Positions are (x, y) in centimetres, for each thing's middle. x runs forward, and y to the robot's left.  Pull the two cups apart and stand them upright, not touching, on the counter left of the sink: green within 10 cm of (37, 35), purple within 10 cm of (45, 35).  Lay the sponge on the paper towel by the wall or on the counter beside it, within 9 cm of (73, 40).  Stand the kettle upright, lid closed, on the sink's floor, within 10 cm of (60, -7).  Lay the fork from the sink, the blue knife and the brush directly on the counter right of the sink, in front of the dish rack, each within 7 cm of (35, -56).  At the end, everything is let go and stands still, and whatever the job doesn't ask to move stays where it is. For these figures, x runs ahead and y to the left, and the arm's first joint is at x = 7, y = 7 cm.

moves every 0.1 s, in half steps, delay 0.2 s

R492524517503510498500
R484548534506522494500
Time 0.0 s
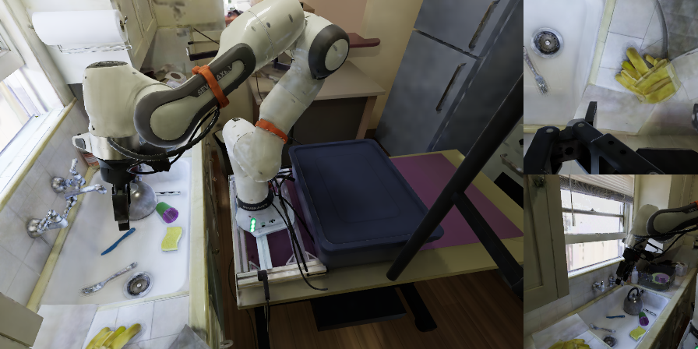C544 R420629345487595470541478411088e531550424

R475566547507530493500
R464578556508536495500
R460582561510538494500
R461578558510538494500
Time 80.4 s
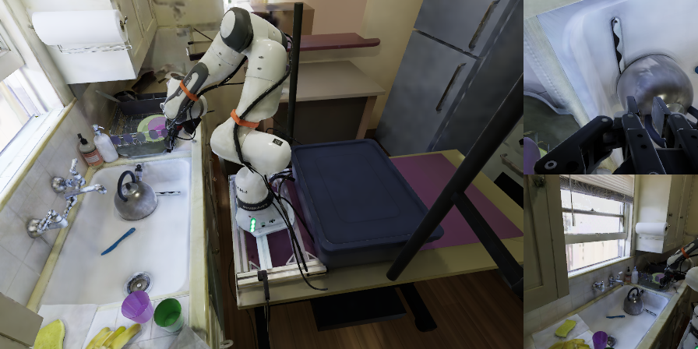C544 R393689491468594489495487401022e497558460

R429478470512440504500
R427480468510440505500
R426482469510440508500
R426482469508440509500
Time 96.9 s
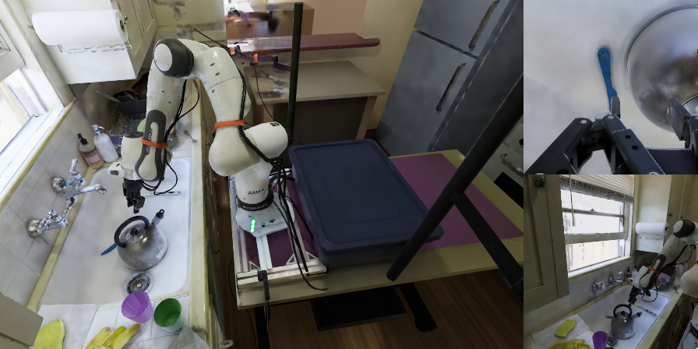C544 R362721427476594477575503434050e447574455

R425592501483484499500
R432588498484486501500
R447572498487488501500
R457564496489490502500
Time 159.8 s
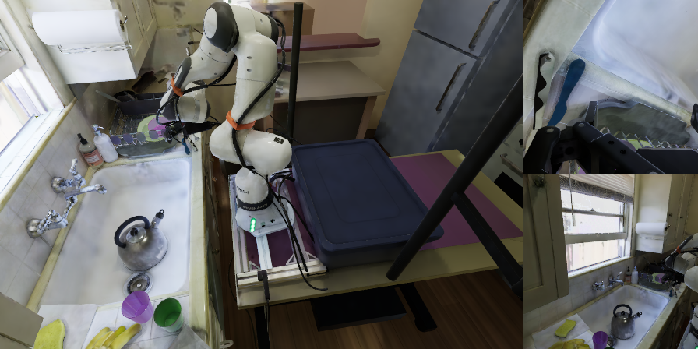C544 R400687505457590508436476427088e489551450

hold
hold
hold
hold
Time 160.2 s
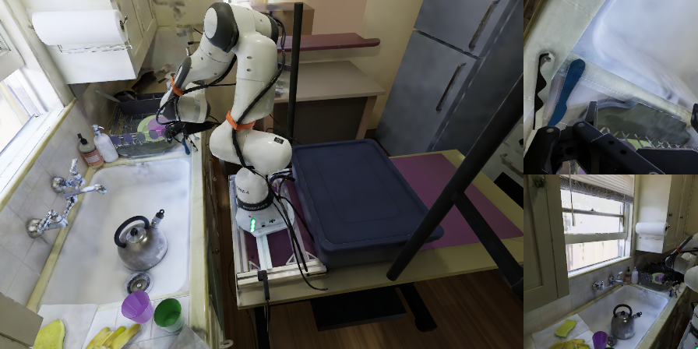C544 R400687505457590508436476427088e489551450

hold
hold
hold
hold
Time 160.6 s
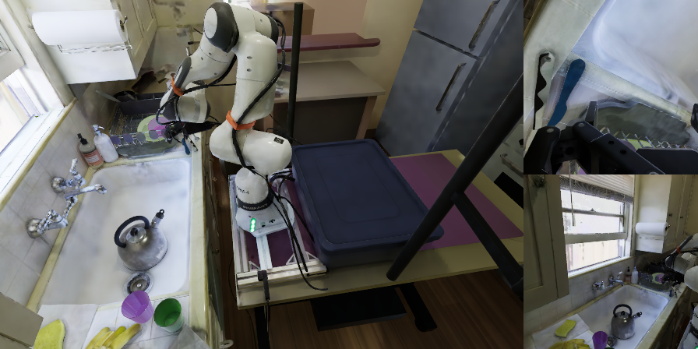C544 R400687505457590508436476427088e489551450

done
